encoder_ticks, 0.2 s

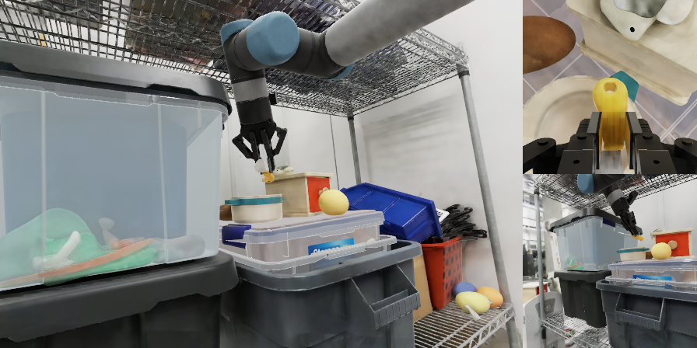R joints -181 -54 47 -103 -108 37, 816 43 383, 32 -32 -89, -66 -75 3, 15. Camera 276 345 287, 88 -47 12, -46 -88 -8
-11,1437,2577,877,819,2468,15

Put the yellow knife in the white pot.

-20,1489,2513,949,918,2409,0
